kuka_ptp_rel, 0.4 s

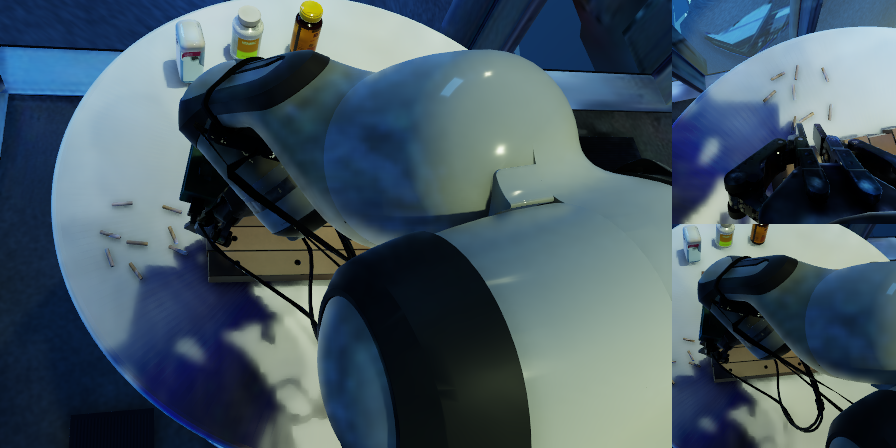R joints 6 22 8 -129 57 148 63, 531 195 85, 7 50 -87, 99 -14 0, 17. Camera 105 192 850, 48 -22 -85, -6 -98 21

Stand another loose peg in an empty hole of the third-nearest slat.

PTP_REL {A1 -4.81, A2 2.10, A3 3.02, A4 -2.60, A5 21.32, A6 0.25, A7 -15.82}
GRIP(17.4)
